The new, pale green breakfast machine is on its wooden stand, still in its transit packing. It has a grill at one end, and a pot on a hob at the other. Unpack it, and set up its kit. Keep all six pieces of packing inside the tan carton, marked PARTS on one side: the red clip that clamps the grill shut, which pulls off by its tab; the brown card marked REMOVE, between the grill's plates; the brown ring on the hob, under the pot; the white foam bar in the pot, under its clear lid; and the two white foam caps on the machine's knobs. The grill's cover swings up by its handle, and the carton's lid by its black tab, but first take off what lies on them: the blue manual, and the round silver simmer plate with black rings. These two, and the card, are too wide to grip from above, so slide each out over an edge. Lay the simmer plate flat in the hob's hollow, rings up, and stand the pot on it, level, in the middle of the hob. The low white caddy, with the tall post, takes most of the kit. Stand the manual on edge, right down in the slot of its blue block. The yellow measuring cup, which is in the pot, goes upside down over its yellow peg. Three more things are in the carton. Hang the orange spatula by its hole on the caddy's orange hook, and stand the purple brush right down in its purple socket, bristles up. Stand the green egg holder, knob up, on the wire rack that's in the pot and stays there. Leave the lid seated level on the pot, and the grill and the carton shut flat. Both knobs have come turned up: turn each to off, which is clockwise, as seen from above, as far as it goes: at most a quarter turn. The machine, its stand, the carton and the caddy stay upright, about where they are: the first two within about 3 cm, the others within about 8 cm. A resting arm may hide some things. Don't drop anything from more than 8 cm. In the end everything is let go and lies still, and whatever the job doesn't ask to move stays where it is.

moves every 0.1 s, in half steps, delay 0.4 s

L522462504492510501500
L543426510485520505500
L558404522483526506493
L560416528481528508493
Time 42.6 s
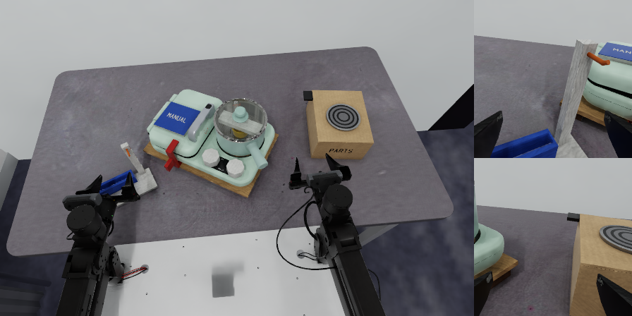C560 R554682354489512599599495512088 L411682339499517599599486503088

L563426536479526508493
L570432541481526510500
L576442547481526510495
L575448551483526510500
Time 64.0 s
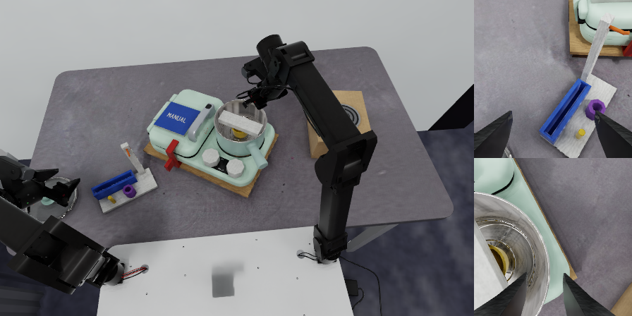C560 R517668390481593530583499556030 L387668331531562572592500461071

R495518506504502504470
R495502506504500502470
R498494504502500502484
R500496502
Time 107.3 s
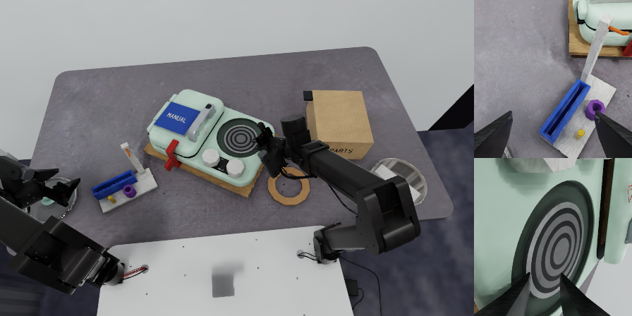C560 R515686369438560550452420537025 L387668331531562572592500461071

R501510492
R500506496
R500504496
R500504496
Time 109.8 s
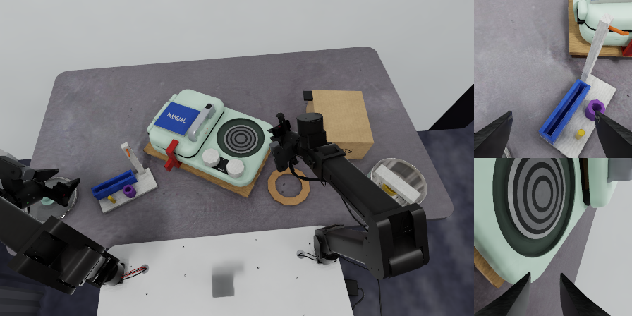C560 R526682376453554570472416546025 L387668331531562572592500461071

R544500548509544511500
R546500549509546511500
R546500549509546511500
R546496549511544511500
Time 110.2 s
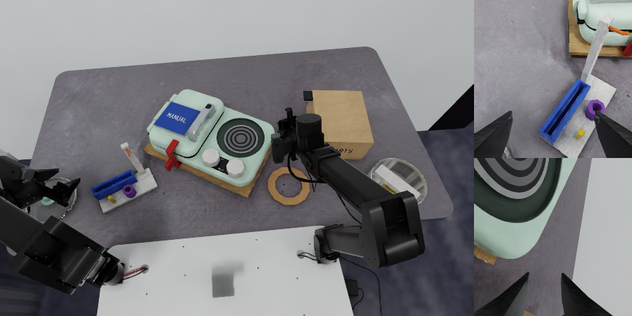C560 R534684386472548583491413548029 L387668331531562572592500461071

R544494548513544511500
R544496548513544511500
R544496546511546511500
R544496544511546511500
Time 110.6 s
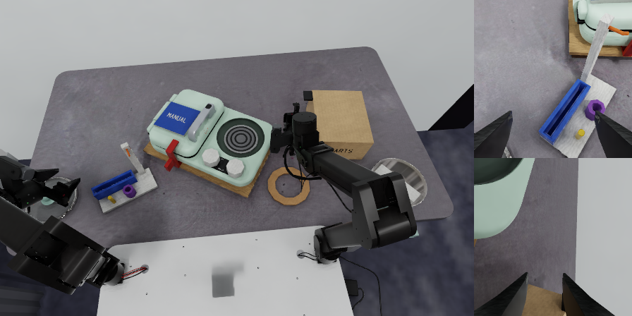C560 R540686393490545589506411546030 L387668331531562572592500461071

R542496540511542511505
R539498536511536509505
R533496529509530509500
R523494516507520507500
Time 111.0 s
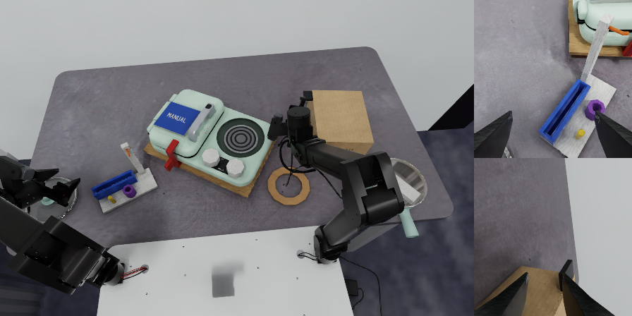C560 R547686402511541590521410538030 L387668331531562572592500461071

R519496514506518505500
R519500514506518503500
R521500514504518502500
R519498512506516505500
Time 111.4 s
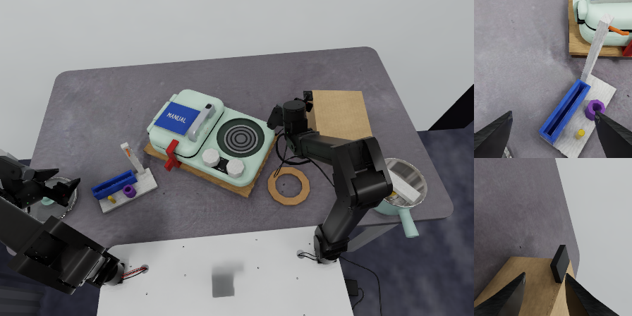C560 R552687407524538589531410530034 L387668331531562572592500461071

R519496512506516505500
R519498512504516502500
R517498512504514502500
R514500505504510502500
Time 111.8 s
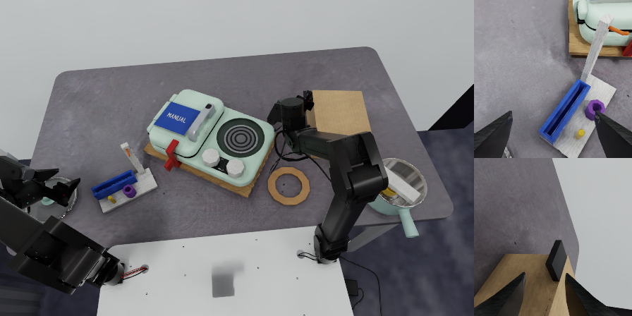C560 R554687410531538587535410526034 L387668331531562572592500461071

R510500501504508500500
R508498501502506500500
R508496501
R506496501
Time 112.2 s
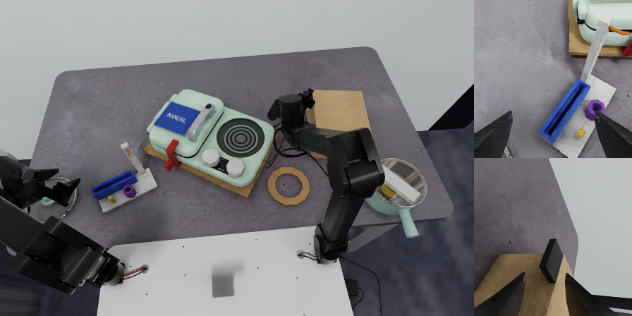C560 R555687412535537586537410524034 L387668331531562572592500461071

R506496501
R506496501
R506496501
R506496503
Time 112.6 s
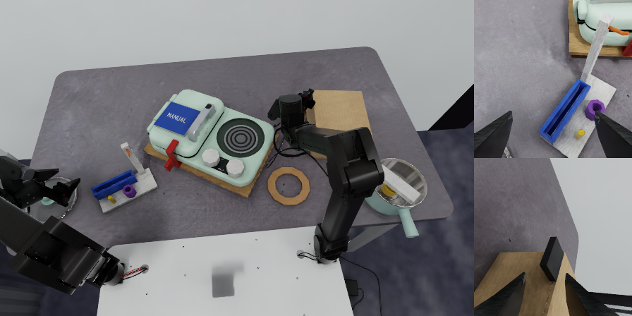C560 R556688412536538585537410524034 L387668331531562572592500461071

R506496503
R506496503
R506498501
R506498501
R504498500
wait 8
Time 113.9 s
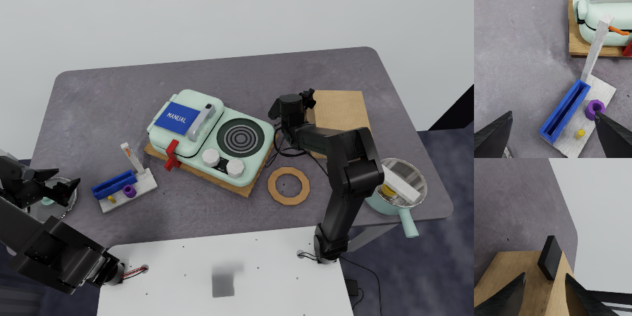C560 R556687412537537585538410522034 L387668331531562572592500461071

R508508519
R516516540
R521518550
R519516552
R511472531509496511491
R507428511516494524491
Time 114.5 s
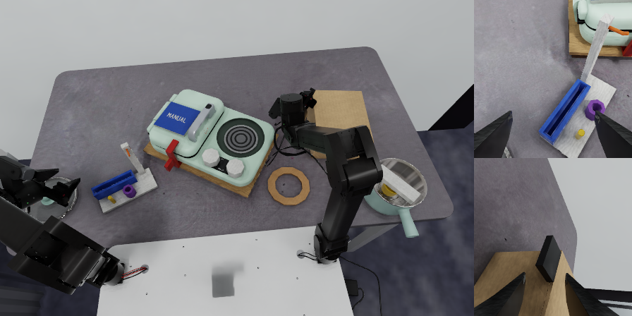C560 R559689416539537584539410521034 L387668331531562572592500461071

R510400503521494532491
R520394502523498534495
R532406499519502534494
R538414498517502534500
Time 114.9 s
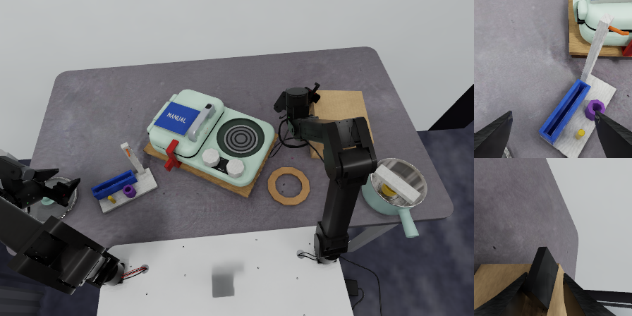C560 R562686421535536586544412519026 L387668331531562572592500461071

R549418497517506534494
R555422497515508536500
R561432496511506537500
R561440496508504541500
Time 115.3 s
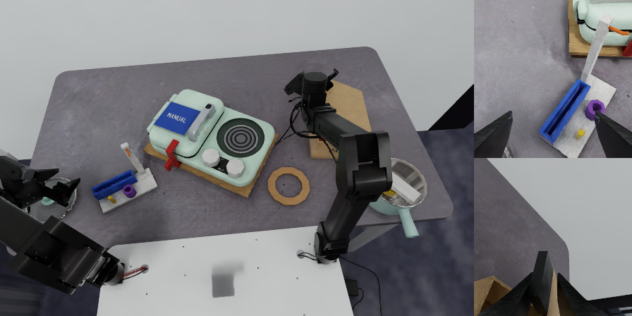C560 R568667422529530591562422506019 L387668331531562572592500461071

R557454495504502543500
R551462495502498542500
R551470495500496542500
R553474495500496542500
